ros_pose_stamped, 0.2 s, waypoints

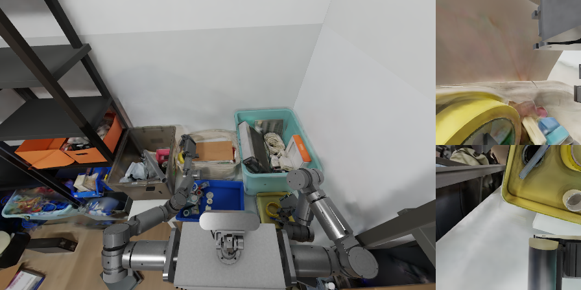R 279 -379 143, -33 -37 -87, -91 38 19, 121, tips -60 -30 152, -102 -168 146, -77 -189 143, -6 -90 63. L 733 335 195, 13 76 -64, 88 20 42, 118, tips -63 52 146, -89 183 129, -69 211 123, -11 105 33. Camera -111 8 1214, 66 5 -75, 3 -100 -3
right_pose: {position: {x: 0.2787, y: -0.3788, z: 0.1434}, orientation: {x: 0.553, y: -0.792, z: 0.058, w: 0.251}}
right_gripper: {position: 0.1209}
right_thumb: {thumb_x: -0.0603, thumb_y: -0.0303, thumb_z: 0.1515}
right_index: {index_x: -0.1015, index_y: -0.1677, index_z: 0.1462}
right_middle: {middle_x: -0.0774, middle_y: -0.1885, middle_z: 0.1426}
right_ring: {ring_x: -0.0057, ring_y: -0.0899, ring_z: 0.0632}
left_pose: {position: {x: 0.7333, y: 0.3351, z: 0.1947}, orientation: {x: -0.497, y: -0.756, z: -0.390, w: 0.171}}
left_gripper: {position: 0.1183}
left_thumb: {thumb_x: -0.0634, thumb_y: 0.0521, thumb_z: 0.1458}
left_index: {index_x: -0.0890, index_y: 0.1826, index_z: 0.1287}
left_middle: {middle_x: -0.0688, middle_y: 0.2113, middle_z: 0.1229}
left_ring: {ring_x: -0.0111, ring_y: 0.1049, ring_z: 0.0325}

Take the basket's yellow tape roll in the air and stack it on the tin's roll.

right_pose: {position: {x: 0.2796, y: -0.3793, z: 0.1441}, orientation: {x: 0.548, y: -0.795, z: 0.054, w: 0.254}}
right_gripper: {position: 0.1240}
right_thumb: {thumb_x: -0.0601, thumb_y: -0.0308, thumb_z: 0.1514}
right_index: {index_x: -0.1009, index_y: -0.1669, index_z: 0.1464}
right_middle: {middle_x: -0.0769, middle_y: -0.1878, middle_z: 0.1428}
right_ring: {ring_x: -0.0056, ring_y: -0.0901, ring_z: 0.0639}
left_pose: {position: {x: 0.7330, y: 0.3398, z: 0.1957}, orientation: {x: -0.492, y: -0.760, z: -0.390, w: 0.168}}
left_gripper: {position: 0.1184}
left_thumb: {thumb_x: -0.0636, thumb_y: 0.0512, thumb_z: 0.1461}
left_index: {index_x: -0.0887, index_y: 0.1822, index_z: 0.1288}
left_middle: {middle_x: -0.0686, middle_y: 0.2109, middle_z: 0.1231}
left_ring: {ring_x: -0.0111, ring_y: 0.1049, ring_z: 0.0323}
